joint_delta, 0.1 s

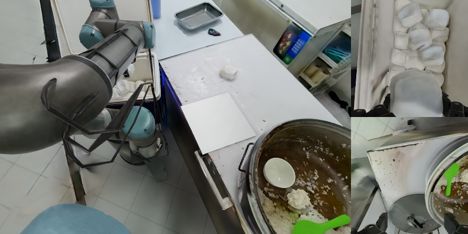R joints 46 -126 109 -96 -71 -41, 378 -370 684, 48 -2 -88, 1 100 -2, 88. L joints 160 -113 135 -112 -90 73, -23 629 403, 1 0 -100, 5 100 0, 70. Camera 62 2 1009, 12 47 -88, 97 -24 0

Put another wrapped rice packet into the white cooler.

L501509504490500502460
